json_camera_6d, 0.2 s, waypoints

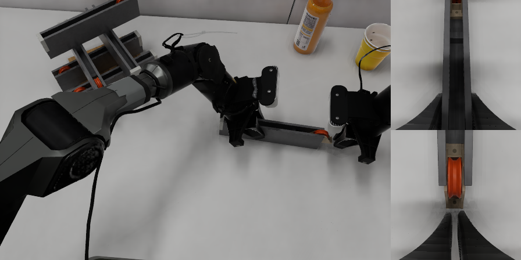R 285 21 730, -25 44 86, 17 -85 49, 4. L 126 -4 742, 58 49 65, -17 86 -49, 21. Camera 687, 0 -47 -88
{"right": {"position": [0.285, 0.021, 0.730], "rotation": [-0.952, -0.273, -0.140, 0.173, -0.854, 0.490], "gripper": 0.004}, "left": {"position": [0.126, -0.004, 0.742], "rotation": [0.795, -0.175, -0.581, -0.168, 0.857, -0.488], "gripper": 0.021}}

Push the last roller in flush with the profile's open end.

{"right": {"position": [0.278, 0.018, 0.728], "rotation": [-0.955, -0.263, -0.137, 0.165, -0.855, 0.491], "gripper": 0.004}, "left": {"position": [0.126, -0.004, 0.742], "rotation": [0.795, -0.176, -0.581, -0.168, 0.857, -0.488], "gripper": 0.000}}
